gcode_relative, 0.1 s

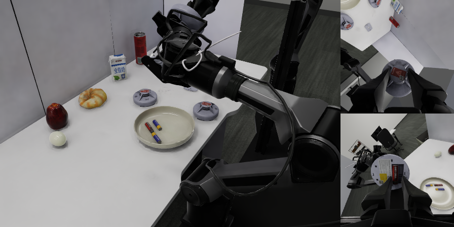R 187 56 401, 5 91 -42, 76 -30 -58, 22. L 182 116 395, 52 -85 -13, 65 29 70, 44. Camera -159 683 651, 43 -67 -60, -84 -54 -1

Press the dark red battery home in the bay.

T1 G91 G1 X1.3 Y-1.4 Z2.3 A0.0 B0.0 C0.0 S21.3
T2 G91 G1 X0.0 Y0.0 Z0.0 A0.4 B0.1 C0.0 S20.2
